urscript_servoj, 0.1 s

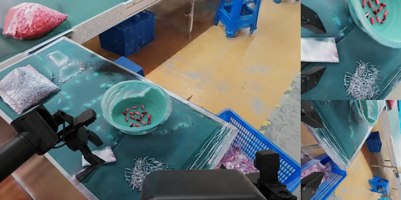R joints 33 -25 -18 -160 -57 64 -28, 365 -227 113, 79 14 -60, 16 -99 -2, 108. L joints -56 64 -65 -94 26 35 -62, 456 257 18, 3 -47 -88, -96 -26 10, 86. Camera -26 47 862, 67 2 -74, 0 -100 -2
servoj([0.5687, -0.4411, -0.3117, -2.7893, -0.9971, 1.1145, -0.4824]) # right
rq_move(0) # right
servoj([-0.9694, 1.1210, -1.1309, -1.6447, 0.4500, 0.6026, -1.0815]) # left
rq_move(52) # left

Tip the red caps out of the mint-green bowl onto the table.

servoj([-1.0085, 1.1467, -1.1132, -1.6905, 0.4591, 0.6460, -1.1169]) # left
rq_move(51) # left
